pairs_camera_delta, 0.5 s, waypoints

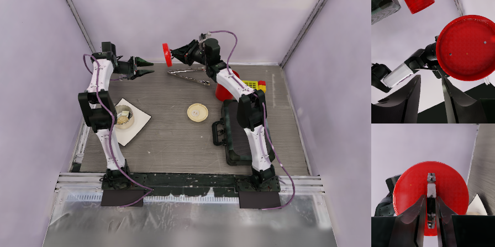R -50 -335 967, -82 -47 33, 17 35 92, 11. L -163 -255 945, 85 -4 53, -6 -100 3, 26. Camera 981, 1 -47 -88

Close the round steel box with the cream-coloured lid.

R: position x=+113 y=+59 z=-11 rotation rx=+11.7 ry=+38.1 rz=-26.0 grip=-11 | L: position x=+99 y=+115 z=+66 rotation rx=-8.2 ry=-34.6 rz=+20.8 grip=+1
